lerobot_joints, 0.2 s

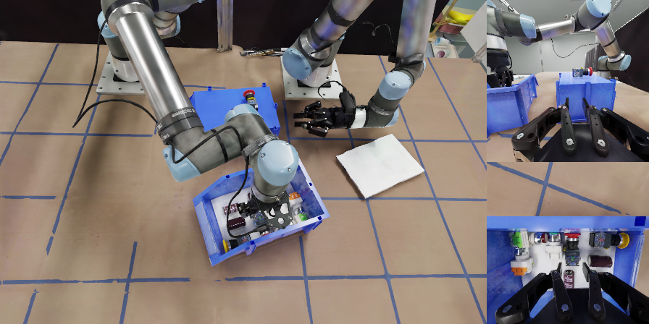R joints 118 -44 64 -109 -91 9, 623 105 75, 0 0 -100, 34 -94 0, 48. L joints -43 -109 -136 -109 46 176, 318 244 113, 3 -100 -6, -100 -3 0, 32. Camera 870 12 807, -49 6 -87, 2 100 6
{"right_j1.pos": 118.3, "right_j2.pos": -43.9, "right_j3.pos": 63.6, "right_j4.pos": -109.5, "right_j5.pos": -90.9, "right_j6.pos": 9.2, "right_grip.pos": 55, "left_j1.pos": -42.7, "left_j2.pos": -108.8, "left_j3.pos": -136.2, "left_j4.pos": -108.5, "left_j5.pos": 45.9, "left_j6.pos": 175.8, "left_grip.pos": 36}

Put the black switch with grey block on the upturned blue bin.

{"right_j1.pos": 118.2, "right_j2.pos": -42.9, "right_j3.pos": 64.6, "right_j4.pos": -111.4, "right_j5.pos": -90.9, "right_j6.pos": 9.1, "right_grip.pos": 54, "left_j1.pos": -42.7, "left_j2.pos": -108.8, "left_j3.pos": -136.2, "left_j4.pos": -108.6, "left_j5.pos": 45.9, "left_j6.pos": 175.8, "left_grip.pos": 36}
